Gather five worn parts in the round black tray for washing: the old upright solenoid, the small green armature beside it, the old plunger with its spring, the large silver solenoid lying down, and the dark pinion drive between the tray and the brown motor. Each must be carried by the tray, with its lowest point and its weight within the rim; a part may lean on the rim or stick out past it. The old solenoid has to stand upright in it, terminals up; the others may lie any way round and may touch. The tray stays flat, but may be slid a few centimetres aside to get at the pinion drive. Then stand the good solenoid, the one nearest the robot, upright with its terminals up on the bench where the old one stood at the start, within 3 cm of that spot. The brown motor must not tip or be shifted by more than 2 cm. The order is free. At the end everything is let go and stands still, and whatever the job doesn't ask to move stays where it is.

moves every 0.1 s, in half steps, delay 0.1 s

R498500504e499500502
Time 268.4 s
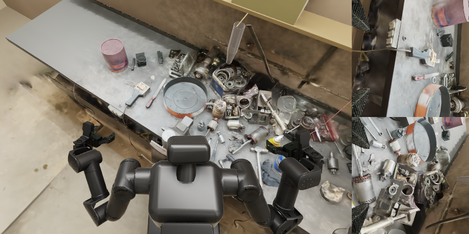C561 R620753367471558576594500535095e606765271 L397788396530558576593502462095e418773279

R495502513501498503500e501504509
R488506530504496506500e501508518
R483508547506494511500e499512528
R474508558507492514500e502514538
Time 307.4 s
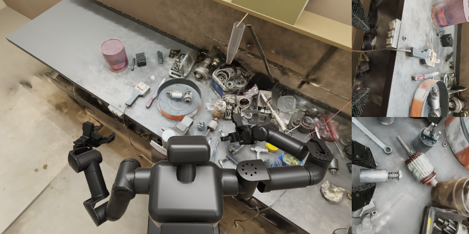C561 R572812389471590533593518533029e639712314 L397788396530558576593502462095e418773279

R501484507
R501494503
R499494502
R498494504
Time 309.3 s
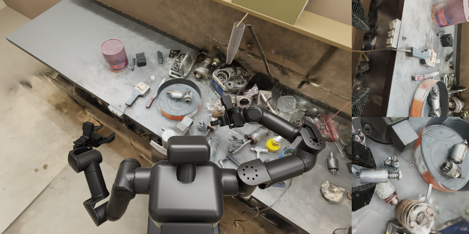C561 R552789405469588535592518536029e631711333 L397788396530558576593502462095e418773279

R381504578502492501490
R379504577502492501490
R381504578503492499490
R379504577504492500490
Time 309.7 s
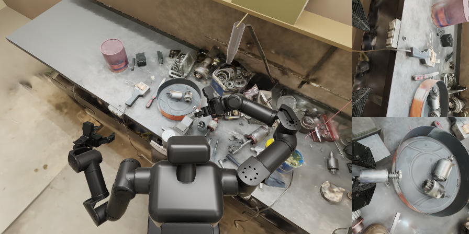C561 R529790421467588535590518540029e615713353 L397788396530558576593502462095e418773279

R379504577504492502490e382514575
R379504577502494501490e374510564
R380508574502494501490
R385512569502494501490
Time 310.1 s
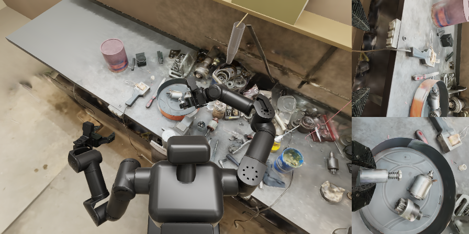C561 R507791437465587535588518544029e592715367 L397788396530558576593502462095e418773279

R408538555503494499490
R427560541
R456584516
R473592502
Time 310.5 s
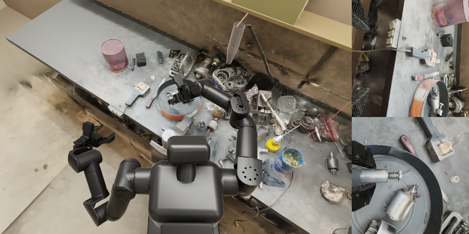C561 R490798448463586535586517548029e570717372 L397788396530558576593502462095e418773279

R489584495
R494570493
R496552494
R498542495
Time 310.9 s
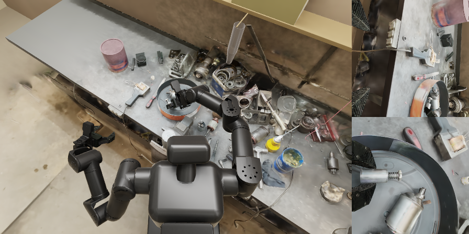C561 R487812448464586535586517548029e563723371 L397788396530558576593502462095e418773279

R497530497
R499524497502500501490
R498514499502500501514
R502510496500500500513
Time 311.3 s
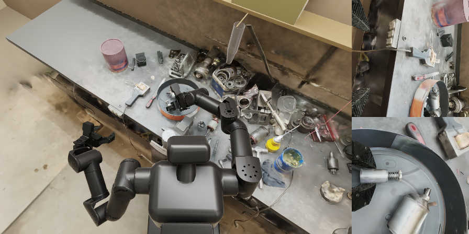C561 R487817448463586536586517548029e562726371 L397788396530558576593502462095e418773279

R503504499500500500511
R503504499498500499505
R503504499
hold
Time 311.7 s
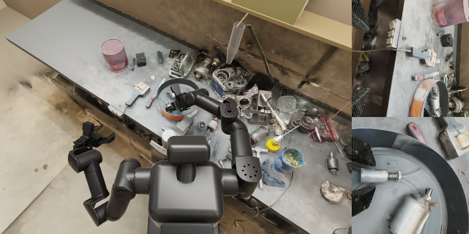C561 R487818447463586535586518547040e562726371 L397788396530558576593502462095e418773279

hold
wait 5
R504482500
R508464497
R522442494503496499500
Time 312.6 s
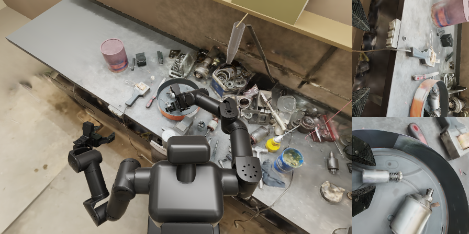C561 R487816447464586535586517548040e563725371 L397788396530558576593502462095e418773279

R535432489503494499500
R562430472502486494537
R584434455501480492537
R601444445502474490529
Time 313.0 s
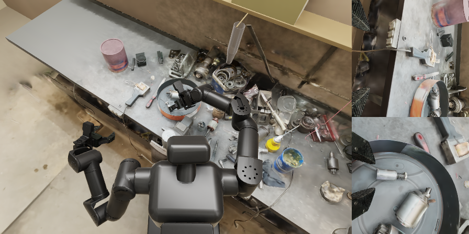C561 R495805441463587532582515555056e576718371 L397788396530558576593502462095e418773279

R610452439503472488512
R613458432502470486500
R613458432502470486500
R610458433504470486500
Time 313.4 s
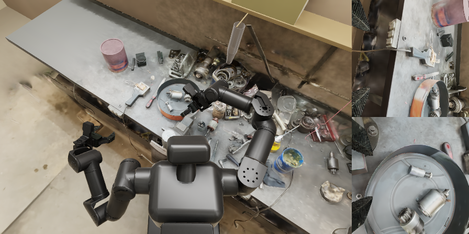C561 R516796426465591524570508571076e596709366 L397788396530558576593502462095e418773279

R610458433504470486500
R596474440501474487500
R582488450502478490500e560492454
R547516470500488494500e536512472
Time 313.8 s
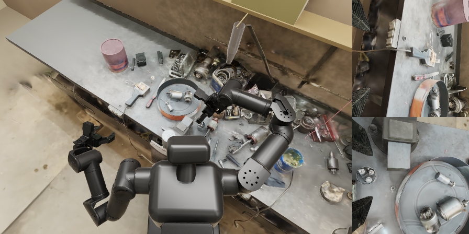C561 R536791413470594518554501584076e611703358 L397788396530558576593502462095e418773279

R519534486
R503528493
R502512494
hold
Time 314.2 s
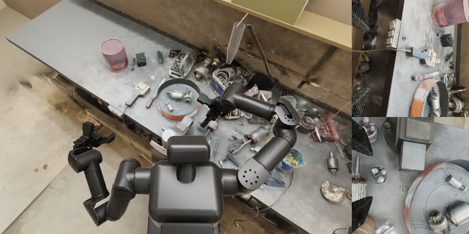C561 R540795411471594517551500586076e614705355 L397788396530558576593502462095e418773279

hold
R496520498
R494540498
R495564496500498500500
R494574500
